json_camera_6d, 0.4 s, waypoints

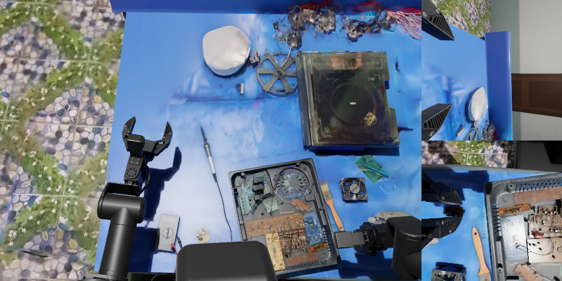R 471 322 1248, 2 35 94, -7 -93 35, 26. L -193 -78 1293, 16 -81 56, 99 16 -4, 108. Camera 1351, -1 -35 -94
{"right": {"position": [0.471, 0.322, 1.248], "rotation": [-0.997, 0.073, -0.010, -0.072, -0.934, 0.351], "gripper": 0.026}, "left": {"position": [-0.193, -0.078, 1.293], "rotation": [0.053, -0.562, -0.825, 0.986, 0.158, -0.044], "gripper": 0.108}}

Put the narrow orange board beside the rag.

{"right": {"position": [0.358, 0.332, 1.244], "rotation": [-0.950, 0.295, -0.100, -0.312, -0.889, 0.336], "gripper": 0.026}, "left": {"position": [-0.193, -0.078, 1.293], "rotation": [0.053, -0.562, -0.825, 0.986, 0.158, -0.044], "gripper": 0.108}}
